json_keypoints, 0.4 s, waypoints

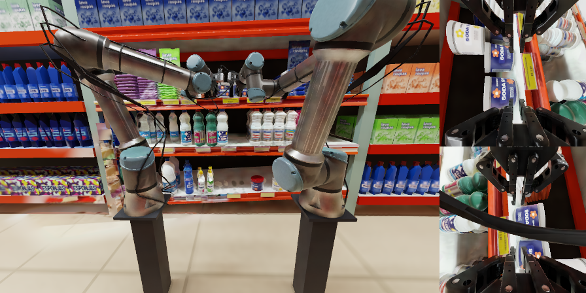R 477 -56 366, 93 19 -30, 32 -7 94, 16. L 499 64 370, 90 -28 -33, -32 8 -95, 15. Camera -559 14 277, 97 4 -25, 4 -100 -2
{"right": {"points": [364.4, -78.2, 402.0, 470.8, -54.3, 348.6, 482.3, -56.9, 382.4]}, "left": {"points": [391.2, 98.0, 408.6, 494.0, 65.4, 353.1, 505.0, 62.5, 386.1]}}

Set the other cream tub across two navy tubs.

{"right": {"points": [351.1, -141.4, 229.5, 467.0, -127.6, 196.8, 471.6, -127.9, 231.6]}, "left": {"points": [369.9, 39.1, 231.5, 478.7, -3.4, 198.7, 483.3, -3.9, 233.8]}}
